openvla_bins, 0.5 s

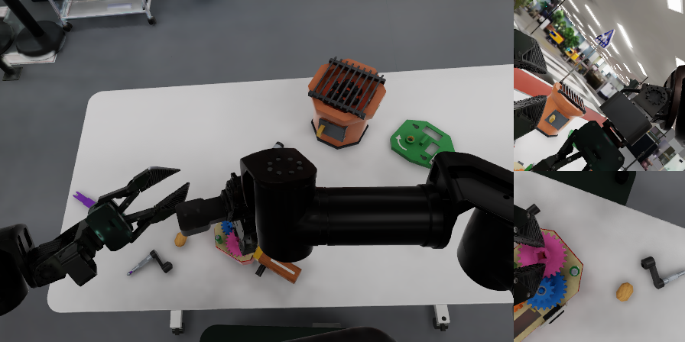R -33 141 793, -16 47 87, -31 -86 41, 21. L -138 14 687, 82 -54 17, 47 81 34, 28. Camera 854, -9 -42 -90

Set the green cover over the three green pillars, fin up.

133 114 101 128 128 128 90 128 128 128 128 128 128 78
